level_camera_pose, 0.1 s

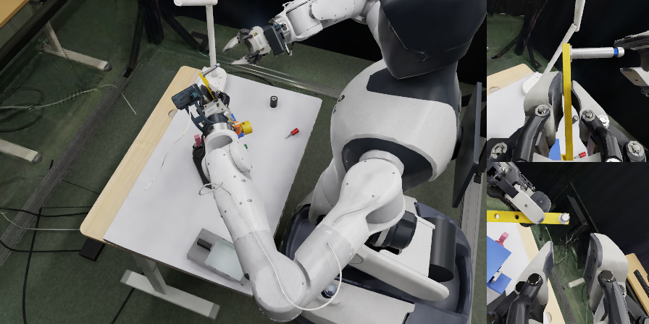R -36 787 832, -83 4 -56, -44 -67 60, 31. L -89 831 765, -21 0 98, 83 -52 18, 7. Camera 1244, 0 84 54, 100 0 0
R491697458417504444456433560031 L478708441479500598583448518007

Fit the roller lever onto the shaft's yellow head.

R491697458417504444456433560032 L479707443478498597587454519000
